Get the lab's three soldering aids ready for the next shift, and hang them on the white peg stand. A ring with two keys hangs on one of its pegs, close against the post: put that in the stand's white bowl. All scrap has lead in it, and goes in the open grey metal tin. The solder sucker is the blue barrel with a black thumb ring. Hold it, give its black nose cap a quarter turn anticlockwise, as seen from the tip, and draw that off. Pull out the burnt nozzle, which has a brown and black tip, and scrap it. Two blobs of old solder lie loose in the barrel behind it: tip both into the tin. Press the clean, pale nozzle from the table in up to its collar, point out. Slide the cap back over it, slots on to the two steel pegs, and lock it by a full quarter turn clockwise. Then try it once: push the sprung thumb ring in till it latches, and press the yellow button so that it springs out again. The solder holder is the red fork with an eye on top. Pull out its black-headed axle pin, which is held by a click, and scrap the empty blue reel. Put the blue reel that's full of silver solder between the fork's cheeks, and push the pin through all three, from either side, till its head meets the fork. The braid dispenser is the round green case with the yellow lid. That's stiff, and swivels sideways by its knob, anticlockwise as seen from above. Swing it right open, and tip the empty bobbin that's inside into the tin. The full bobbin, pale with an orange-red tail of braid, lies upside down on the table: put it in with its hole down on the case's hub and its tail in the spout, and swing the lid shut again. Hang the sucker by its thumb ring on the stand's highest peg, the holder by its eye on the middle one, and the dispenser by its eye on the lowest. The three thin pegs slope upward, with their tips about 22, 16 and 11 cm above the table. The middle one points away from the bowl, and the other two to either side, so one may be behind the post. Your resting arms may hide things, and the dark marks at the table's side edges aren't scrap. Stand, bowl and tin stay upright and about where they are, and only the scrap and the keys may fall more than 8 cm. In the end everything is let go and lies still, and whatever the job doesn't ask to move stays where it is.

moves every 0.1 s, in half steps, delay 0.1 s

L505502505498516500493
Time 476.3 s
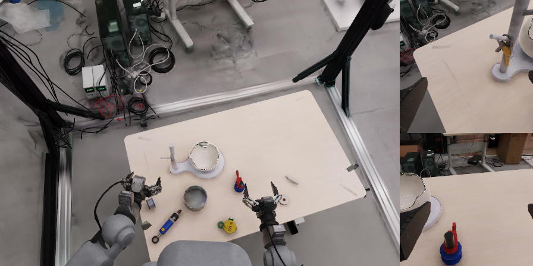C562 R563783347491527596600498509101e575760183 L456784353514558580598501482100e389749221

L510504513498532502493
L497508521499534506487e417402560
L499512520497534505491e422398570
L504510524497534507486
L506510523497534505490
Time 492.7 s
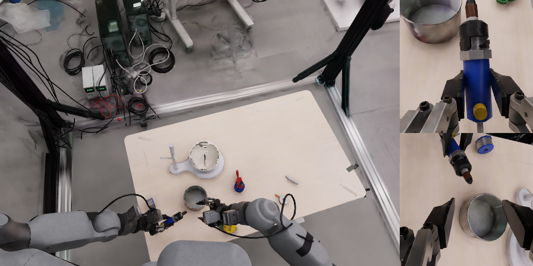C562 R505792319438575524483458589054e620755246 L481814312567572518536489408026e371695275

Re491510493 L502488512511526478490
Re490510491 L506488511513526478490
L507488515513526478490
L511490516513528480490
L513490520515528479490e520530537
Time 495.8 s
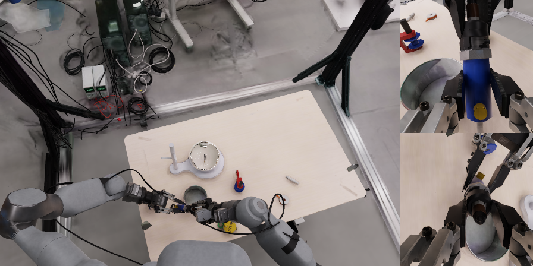C562 R498801322437574523482457588029e611763247 L494810324590542485478511403026e383712294

R500500500500500500472
R500500500500500500472
R500500500529466489490
R500500500555432479490
R500498502565424475490
R500500502565424475490
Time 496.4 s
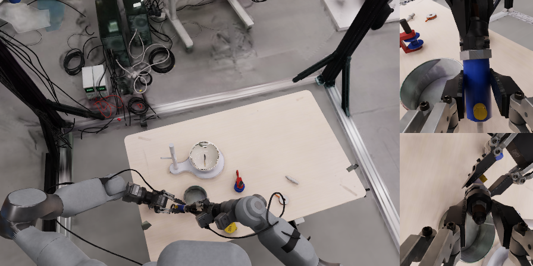C562 R497801322437574523446437555029e615759252 L494810324590542485478511403026e383712294

R502500500565422475490
R502500500565422475490
R502500500565424475490
R500500498565424475490
R502500500536456486490
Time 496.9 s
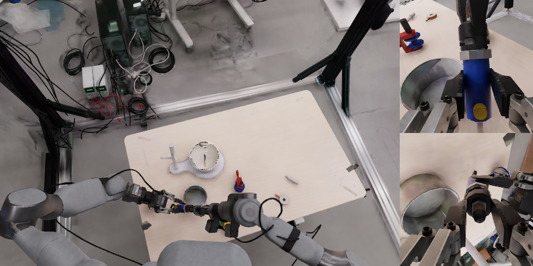C562 R497801322437574523424447463029e621751260 L494810324590542485478511403026e383712294

R502500500508490497490e511480518
R508490499e519470517
R515482495
R525470492
R533462489e539442504
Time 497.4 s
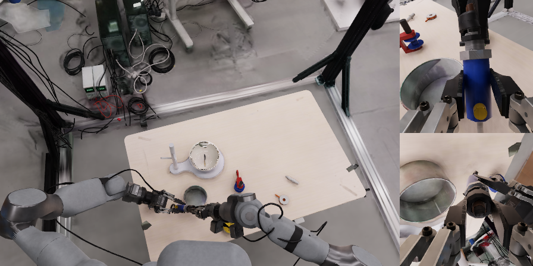C562 R500798321437574523425449458029e625745262 L494810324590542485478511403026e383712294

R537454490e543428505
R539450490500500498490
R542478495496498487490
R546504507494498475490
R543526517491498469490e486480565
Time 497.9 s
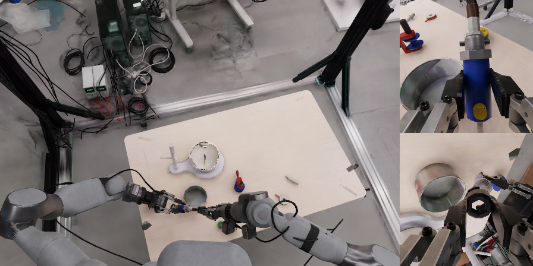C562 R510791319443579520421453460029e632733264 L494810324590542485478511403026e383712294

R540538522488498465490e477478581
R541550528488498465490
R537556526489498467490
R525538518492500479490
R521538517495498481490e479472554
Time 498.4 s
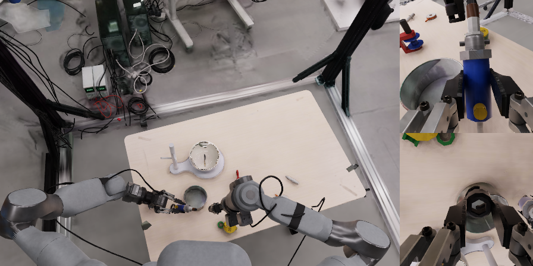C562 R521803323468594511411474462029e625731280 L494810324590542485478511403026e383712294

R532552519491498473490e469466570
R530544519492498475490
R532544519492500477490
R538552520491500473490
R531544515492500477490e466468554
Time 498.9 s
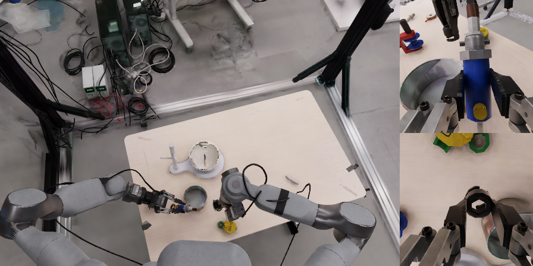C562 R528814327488599503408490462029e618728293 L494810324590542485478511403026e383712294

R520540513495500485490e473462547
R523546516498498486490
R515544506499500492490
R506534501e488484516
R502518498e492478515
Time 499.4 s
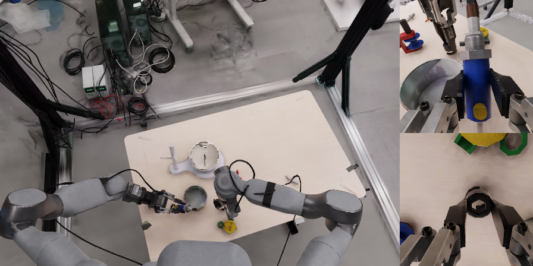C562 R531826328499600499407498462029e611725301 L494810324590542485478511403026e383712294

R505502505
R505502503500500498522
R505502503500500498522
R505502503500500500519
R500500502500500500506
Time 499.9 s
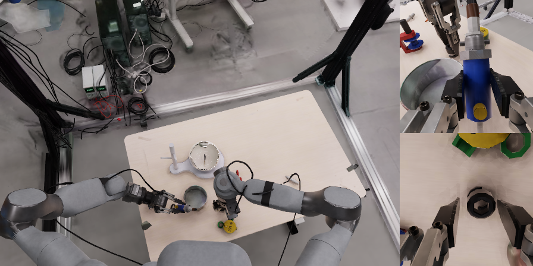C562 R532826329499600499408499462048e611722302 L494810324590542485478511403026e383712294

hold
hold
hold
R500472498
R500444498
R476426500500498512500
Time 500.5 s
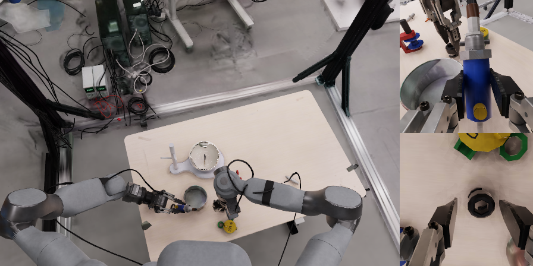C562 R532821328500600499407500462049e612719302 L494810324590542485478511403026e383712294

R456422493496496525500e524436498
R445412489493496534495e533434491
R448404494494494536495
R442406491494494536491
R438408490492494536494
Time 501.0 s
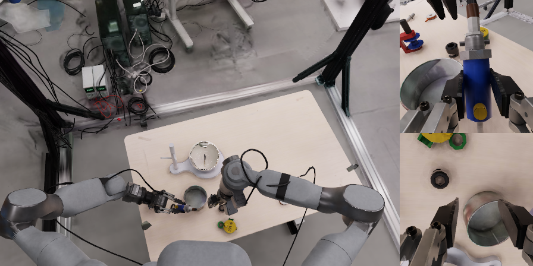C562 R518799326472596492413471460043e618707300 L494810324590542485478511403026e383712294

R447444488492494528495e503422508
R477482498498496512500
R482502491497498509500
R481500493497498509500
R483500493497498507500e493480509
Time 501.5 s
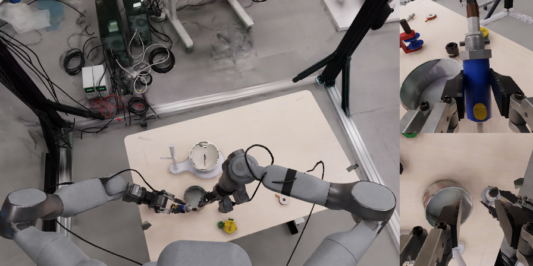C562 R509791323457589487421455459039e619699300 L494810324590542485478511403026e383712294

R487500496497500505500e491476510
R490498500499500504500
R489500498499498504500
R487500496499498506500
R489500496e491474510
